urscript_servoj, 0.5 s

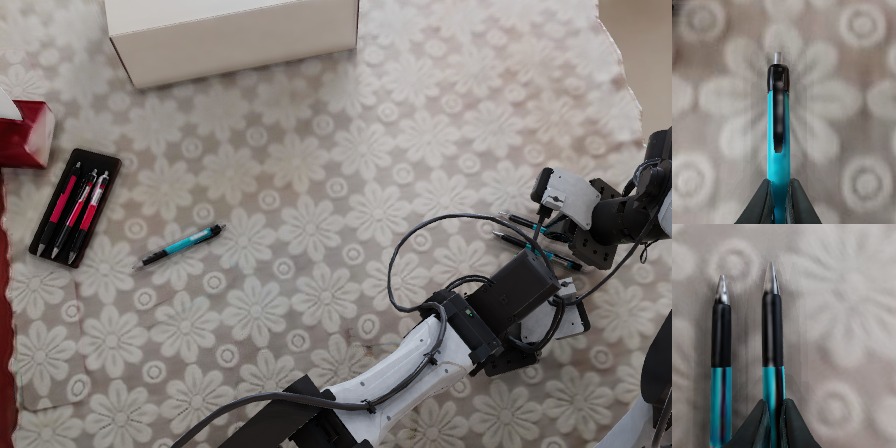R joints -26 115 72 -46 -28 -85, 356 -318 29, 23 42 -88, 86 -51 -1, 8. L joints -60 126 88 -22 14 20, 225 -242 34, 3 -53 -84, -100 -9 2, 9. Camera 99 18 951, 32 -4 -95, -14 -99 0
servoj([-0.4622, 2.0045, 1.2599, -0.7999, -0.4963, -1.4856]) # right
rq_move(234) # right
servoj([-1.0508, 2.2045, 1.5297, -0.3831, 0.2413, 0.3578]) # left
rq_move(231) # left

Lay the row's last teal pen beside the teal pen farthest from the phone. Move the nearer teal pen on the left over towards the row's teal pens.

servoj([-0.4789, 2.0258, 1.2540, -0.7565, -0.5041, -1.4844]) # right
rq_move(255) # right
servoj([-1.0618, 2.2541, 1.5553, -0.3127, 0.2338, 0.3564]) # left
rq_move(255) # left
